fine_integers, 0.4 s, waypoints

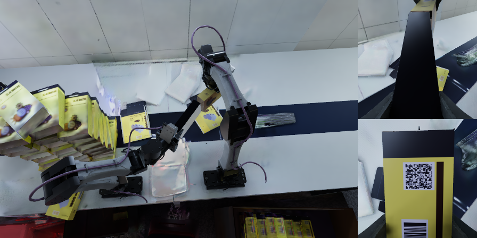R 387 -241 249, 24 -35 -91, -80 -60 2, 44. L 194 -36 212, 74 -65 -19, -65 -76 3, 37. Camera -145 -22 968, 46 -3 -89, -8 -100 -1
38702,-24114,24903,25808,-12752,5510,4395,19446,-3631,21151,19984,-7173,16234,3732

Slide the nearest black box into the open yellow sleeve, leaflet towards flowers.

38671,-24083,24859,25772,-12917,5570,3342,19920,-4687,21039,19819,-6634,16460,2544
